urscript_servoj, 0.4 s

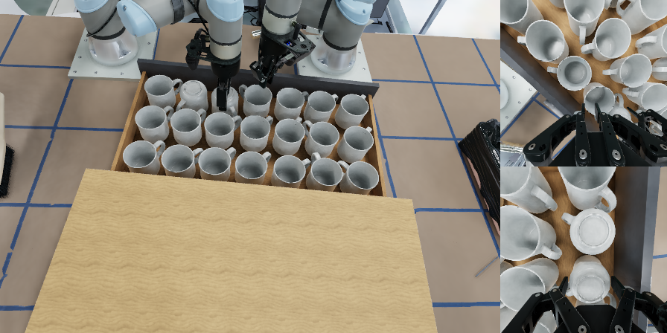R joints 130 -86 127 -132 -90 136, 247 1 78, 0 -1 -100, -99 12 0, 87. L joints -114 -69 -138 -59 88 -68, 231 114 136, 4 -6 -100, 69 -72 7, 24. Camera 878 14 795, -49 7 -87, 2 100 7
servoj([2.2624, -1.4977, 2.2157, -2.2976, -1.5778, 2.3793]) # right
rq_move(1) # right
servoj([-1.9948, -1.2117, -2.4127, -1.0253, 1.5302, -1.1907]) # left
rq_move(184) # left

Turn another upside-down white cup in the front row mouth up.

servoj([2.2625, -1.5021, 2.2128, -2.2905, -1.5779, 2.3794]) # right
rq_move(118) # right
servoj([-1.9307, -1.1392, -2.4201, -1.0201, 1.4297, -1.2882]) # left
rq_move(179) # left
